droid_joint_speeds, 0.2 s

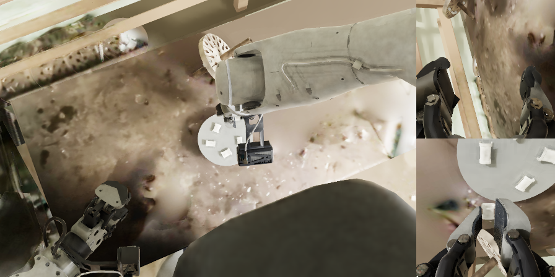R joints 35 -74 -55 -101 -82 -42 -10, 377 -121 74, 0 1 -100, 26 97 1, 13. L joints 107 -8 -68 -125 123 7 13, 295 165 127, 46 -78 -43, -39 26 -89, 74. Camera 193 21 981, 17 -7 -98, -37 -93 0

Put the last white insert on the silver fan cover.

[-0.02, -0.21, -0.06, -0.03, 0.28, 0.11, 0.21, 1.00, 0.00, 0.00, 0.00, 0.00, 0.00, 0.00, 0.00, 0.38]
